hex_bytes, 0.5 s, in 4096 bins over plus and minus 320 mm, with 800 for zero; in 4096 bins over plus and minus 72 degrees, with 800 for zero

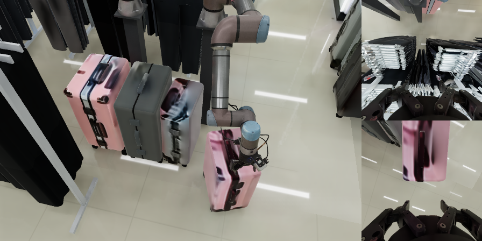R 305 1329 694, 5 99 -15, 99 -3 15, 88. L -290 616 2021, 9 87 48, -98 -1 20, 88. Camera 1997, -1 80 61, 100 1 0

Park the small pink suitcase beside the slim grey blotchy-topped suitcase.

8397D3974801802803000800800800800800800000
